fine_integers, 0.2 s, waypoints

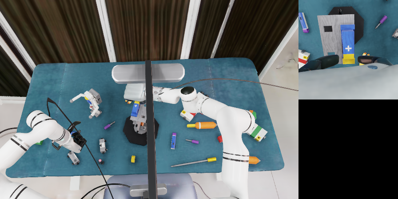R 494 31 275, -1 2 -100, 32 95 1, 33, tips -10 96 122, -26 123 149, -24 69 86, -40 74 74, -55 78 62. L 391 288 256, 88 -25 -41, -38 18 -91, 47, tips -12 89 128, 3 130 151, 10 72 83, 28 75 80, 45 79 71. Camera -43 0 1238, 49 -2 -87, -6 -100 -1
49414,3119,27517,-5028,-30875,-239,3343,-989,9643,12244,-2577,12288,14884,-2385,6877,8592,-3953,7443,7353,-5537,7761,6210,39109,28833,25593,-12577,17889,-10957,4731,-1154,8883,12814,262,13022,15147,1019,7242,8328,2838,7526,7984,4500,7933,7068

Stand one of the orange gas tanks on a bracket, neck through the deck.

49473,2241,29926,-4699,-29861,1046,3992,-971,9688,12177,-2576,12209,14867,-2385,6878,8592,-3953,7443,7353,-5537,7761,6209,39099,28850,25575,-12569,17897,-10976,5424,-1157,8908,12787,264,12971,15142,1019,7242,8328,2838,7526,7984,4501,7933,7068
